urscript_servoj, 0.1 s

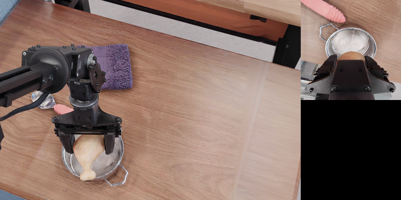R joints 4 11 29 -5 64 -16, 248 -3 62, -25 -9 -96, 34 -94 0, 51. Camera 29 -187 620, 50 19 -85, 36 -93 0
servoj([0.0630, 0.1903, 0.5058, -0.0883, 1.1159, -0.2810])
rq_move(23)

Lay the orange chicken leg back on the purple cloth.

servoj([0.0651, 0.1642, 0.5170, -0.0862, 1.0970, -0.2948])
rq_move(209)
